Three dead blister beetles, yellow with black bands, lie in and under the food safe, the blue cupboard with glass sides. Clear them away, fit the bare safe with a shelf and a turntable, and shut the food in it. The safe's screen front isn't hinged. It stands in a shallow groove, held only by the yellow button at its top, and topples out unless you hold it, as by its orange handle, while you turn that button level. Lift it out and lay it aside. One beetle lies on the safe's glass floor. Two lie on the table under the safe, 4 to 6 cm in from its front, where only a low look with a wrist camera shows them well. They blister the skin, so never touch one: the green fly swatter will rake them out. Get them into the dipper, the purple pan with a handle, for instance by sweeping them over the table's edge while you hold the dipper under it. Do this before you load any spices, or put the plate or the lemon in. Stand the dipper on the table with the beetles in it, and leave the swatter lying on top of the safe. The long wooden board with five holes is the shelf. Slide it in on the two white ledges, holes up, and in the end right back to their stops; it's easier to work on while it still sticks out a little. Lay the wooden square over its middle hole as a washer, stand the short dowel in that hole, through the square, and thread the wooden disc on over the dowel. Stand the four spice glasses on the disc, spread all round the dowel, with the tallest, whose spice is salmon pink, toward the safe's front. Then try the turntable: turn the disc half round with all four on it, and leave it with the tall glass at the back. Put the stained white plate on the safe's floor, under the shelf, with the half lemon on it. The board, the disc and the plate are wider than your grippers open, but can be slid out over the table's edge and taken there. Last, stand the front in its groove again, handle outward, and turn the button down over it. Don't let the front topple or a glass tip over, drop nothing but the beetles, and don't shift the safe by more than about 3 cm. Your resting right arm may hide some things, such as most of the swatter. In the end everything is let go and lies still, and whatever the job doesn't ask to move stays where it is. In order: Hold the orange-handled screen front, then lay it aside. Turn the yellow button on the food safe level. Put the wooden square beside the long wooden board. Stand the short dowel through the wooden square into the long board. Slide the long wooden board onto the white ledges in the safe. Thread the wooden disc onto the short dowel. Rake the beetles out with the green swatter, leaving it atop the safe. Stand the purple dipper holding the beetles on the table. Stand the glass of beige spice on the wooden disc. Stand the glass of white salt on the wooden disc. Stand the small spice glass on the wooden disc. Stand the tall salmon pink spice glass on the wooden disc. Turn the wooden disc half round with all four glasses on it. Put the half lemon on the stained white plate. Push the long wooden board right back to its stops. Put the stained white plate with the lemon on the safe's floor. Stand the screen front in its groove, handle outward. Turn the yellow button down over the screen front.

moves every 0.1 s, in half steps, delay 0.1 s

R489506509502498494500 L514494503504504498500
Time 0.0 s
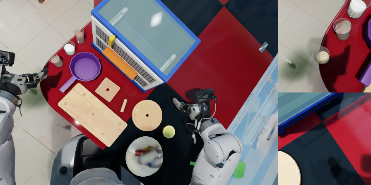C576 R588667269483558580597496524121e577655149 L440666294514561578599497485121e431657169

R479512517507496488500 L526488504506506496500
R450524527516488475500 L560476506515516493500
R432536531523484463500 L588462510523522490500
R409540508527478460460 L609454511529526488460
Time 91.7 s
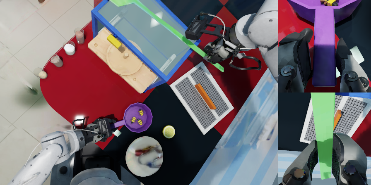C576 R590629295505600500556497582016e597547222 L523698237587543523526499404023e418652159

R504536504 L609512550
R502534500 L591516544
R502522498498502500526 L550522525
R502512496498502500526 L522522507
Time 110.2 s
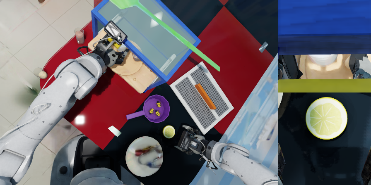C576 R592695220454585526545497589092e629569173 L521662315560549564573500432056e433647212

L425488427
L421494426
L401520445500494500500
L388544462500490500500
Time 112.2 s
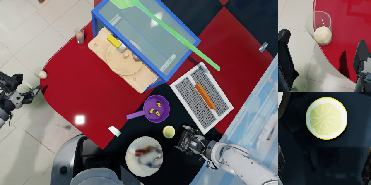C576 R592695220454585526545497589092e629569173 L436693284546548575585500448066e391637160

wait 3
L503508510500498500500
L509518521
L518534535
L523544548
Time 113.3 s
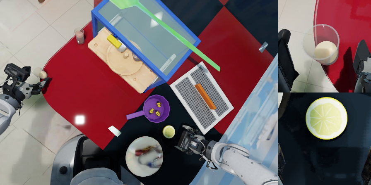C576 R592695220454585526545497589092e629569173 L440702294545548575586500449055e397644170

L500500502500500500462
L502500500500500500481
L502500500500500500488
L502500500500500500488
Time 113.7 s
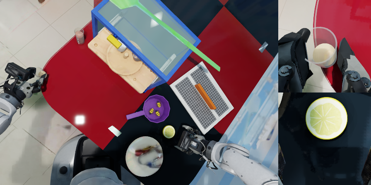C576 R592695220454585526545497589092e629569173 L440702294545548575586499449029e398644170

L502500500500500500488
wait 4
L500484500
L500470500
L528446498
L557434492
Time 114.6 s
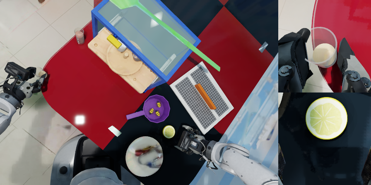C576 R592695220454585526545497589092e629569173 L441698294544549575586500449029e398644170

L597430485
L618438480502500498490
L630440477
L630440479502500496490
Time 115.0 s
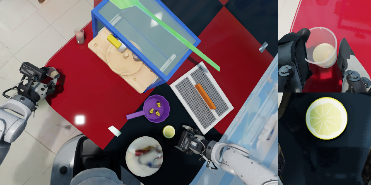C576 R592695220454585526545497589092e629569173 L459687291543550575587500450029e402646168

L627436483e563536512
L630436481502500496490
L628436481
L628436481502500498490
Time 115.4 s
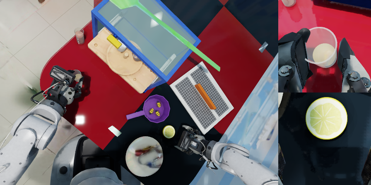C576 R592695220454585526545497589092e629569173 L484676287542549576588500452029e414653171

L630436481
L632434481502500496490
L630438481
L627440483
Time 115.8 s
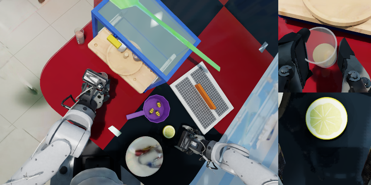C576 R592695220454585526545497589092e629569173 L508664283541549577588500453029e430657178

L595466513
L565490545
L540514567
L535514573e547488545
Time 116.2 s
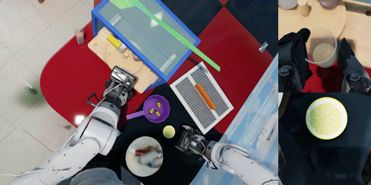C576 R592695220454585526545497589092e629569173 L526660287542548577588499452029e444657187

L524512560
L517510547
L508510527
L503514512
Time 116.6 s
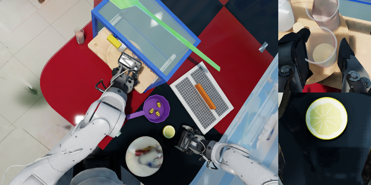C576 R592695220454585526545497589092e629569173 L531663298542548577588499453029e450655193

L500508504500498500517
L500504502498498500517e493498508
L500500502500498500514e493498510
hold
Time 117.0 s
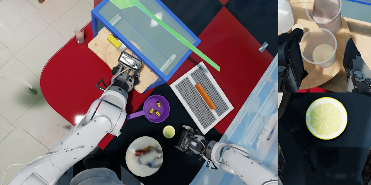C576 R592695220454585526545497589092e629569173 L531664298541548577589499454043e450655194

hold
hold
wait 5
L493496485
L486490471
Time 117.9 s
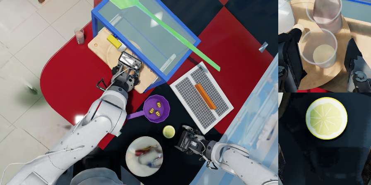C576 R592695220454585526545497589092e629569173 L531664298541548578589500454045e449655194

L468484446498502500500
L453480429
L425504483498510500500
L407532544498516502500
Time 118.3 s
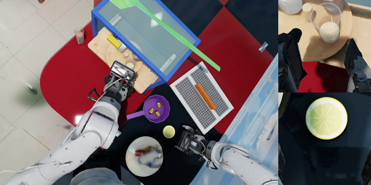C576 R592695220454585526545497589092e629569173 L524661289543549576587499451045e442656189

L378546588498512504523
L384546588498514502523
L384550588498516502515
L384554586496516502500
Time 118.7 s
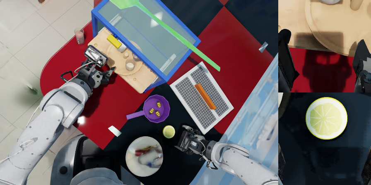C576 R592695220454585526545497589092e629569173 L504670302553550569580499440066e427654193

L386556588498514502500
L388556589498514502500
L396554581498514502500
L403548578498512502500
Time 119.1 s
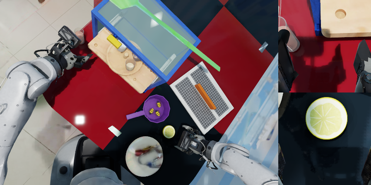C576 R592695220454585526545497589092e629569173 L484681318561552560571499429067e418649203

L432536556498506502500
L455522539500502502500
L487510515
L496504506
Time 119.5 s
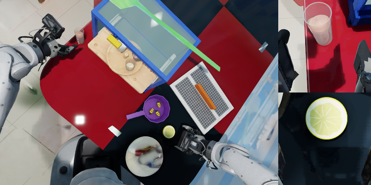C576 R592695220454585526545497589092e629569173 L471688328563552557568499426067e416643212

hold
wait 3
L510510505
L517520513
L532534526
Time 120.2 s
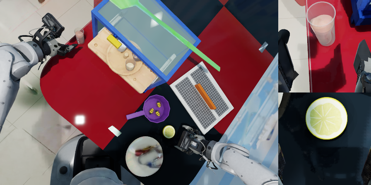C576 R592695220454585526545497589092e629569173 L472689329563552557567499426067e417642214

L542544537
L538534533
L526522524
L511508513500500502460
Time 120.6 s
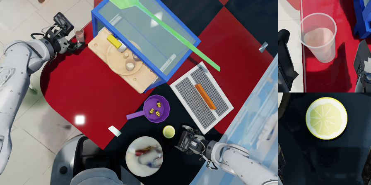C576 R592695220454585526545497589092e629569173 L479696335563552557567499426067e424639221

L506504502498500502460
L500500502500500500463
L500498502500500500482
L500500500500500500489
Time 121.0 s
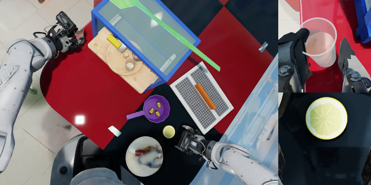C576 R592695220454585526545497589092e629569173 L480697336563553557567499426030e426638223

L500498500500500500489
L500498500500500500489
hold
hold
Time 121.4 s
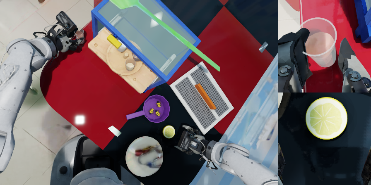C576 R592695220454585526545497589092e629569173 L480697336563553557567500426030e426638223

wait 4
L500486500
L500470500
L496442478500502498490
L491422451498504498490
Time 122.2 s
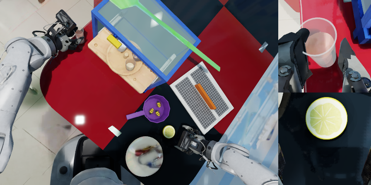C576 R592695220454585526545497589092e629569173 L480693335563554556567499425030e424639221

L495416422498506500490
L503414404498508500490
L531418402500508498490
L548422409502506498490
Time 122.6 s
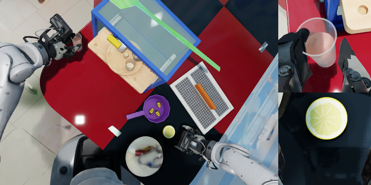C576 R592695220454585526545497589092e629569173 L480677319565555552564497423030e416645209

L574426413504506498490
L582430419506502498490
L588430418
L586430414
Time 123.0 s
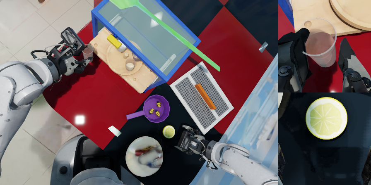C576 R592695220454585526545497589092e629569173 L494662303566554552563498422030e416649201

L577452451e544516497
L573476487e551510514
L565502522
L563512542
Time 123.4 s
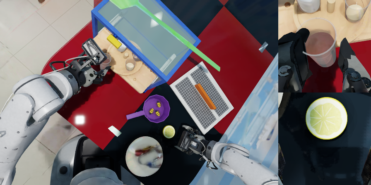C576 R592695220454585526545497589092e629569173 L508655295567553552562498421030e423651201

L549516539
L540510529
L521512517
L509514509
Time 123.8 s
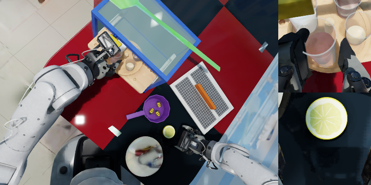C576 R592695220454585526545497589092e629569173 L518658302567553552562498421030e430650207

L502510502502500500518
L502504500502500500518
L502502498500500502514
hold
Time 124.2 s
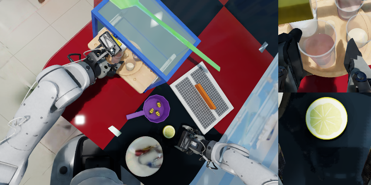C576 R592695220454585526545497589092e629569173 L518659302567553552562499421047e431650207

hold
hold
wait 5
L488496493
L477492484
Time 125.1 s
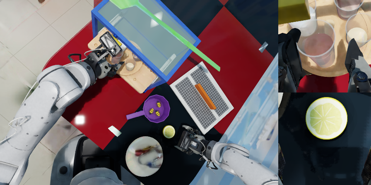C576 R592695220454585526545497589092e629569173 L518659302567553552562499421047e430650206

L452484467502500498500
L435478451
L448496466524510506500
L471512490543520511500
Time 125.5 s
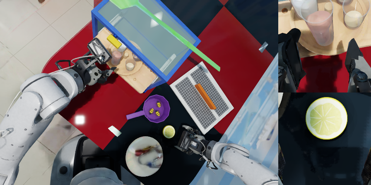C576 R592695220454585526545497589092e629569173 L510655296568551553560503420047e423651201

L482534499549524513475
L488536503551524514475
L488542501551524514484
L490538501551526514500
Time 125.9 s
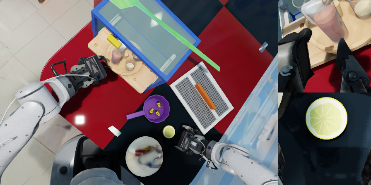C576 R592695220454585526545497589092e629569173 L507658296574535558545538420024e412649195

L490540503551526516500
L489536507553526516500
L489536507553526514500
L489538507553524514500
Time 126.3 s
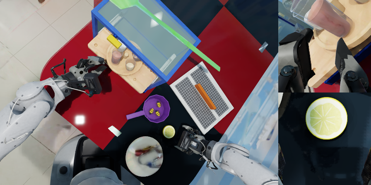C576 R592695220454585526545497589092e629569173 L506663297582519554526571435023e406646197

L489538507553524516500
L489536507551526516500
L489532509551524516500
L491532509553524514500
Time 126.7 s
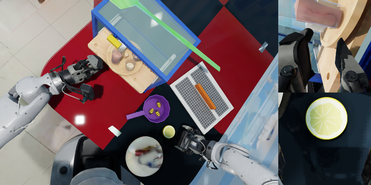C576 R592695220454585526545497589092e629569173 L504668298590507544509594466023e406643204

L497532510549524511500
L501530514545522513500
L515516515526512508500
L525508516506502502500
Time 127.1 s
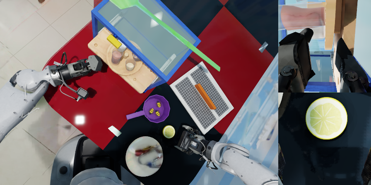C576 R592695220454585526545497589092e629569173 L505673299595502530499600499023e412641212

L520502505
L506500500
hold
hold
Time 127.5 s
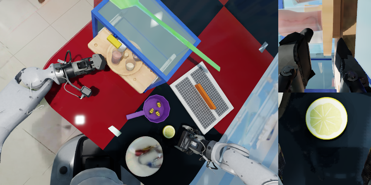C576 R592695220454585526545497589092e629569173 L508674300595502530498600500023e416641215

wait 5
L508502505
L516502507
L522500507
L524500506
L514504503500500502477
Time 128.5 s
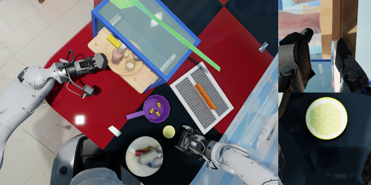C576 R592695220454585526545497589092e629569173 L511674302595501530499600500023e417641215

L506510500500500502478
L500504494500492500488
L501502488500482500491
L504502476500472500491
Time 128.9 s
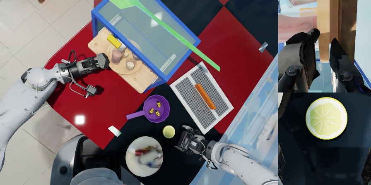C576 R592695220454585526545497589092e629569173 L511675301593502536497600500010e416643212

L506502472500466500491
L510502469498464498491
L514502469498462498491
L518502469500462498491
